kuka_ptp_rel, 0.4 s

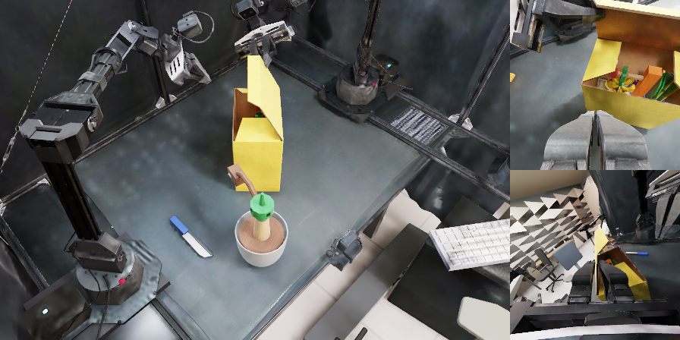R joints -48 1 30 88 94 -94, 84 -108 293, -71 70 1, 62 63 -46, 3. L joints 38 7 -4 -44 71 76, 164 19 274, -37 -62 -70, -86 51 0, 0. Camera -510 512 918, 45 -44 -78, -71 -71 0

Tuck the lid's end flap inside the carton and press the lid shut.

R: PTP_REL {A1 0.29, A2 5.46, A3 -3.46, A4 0.00, A5 -0.54, A6 14.53}
R: GRIP(0.0)
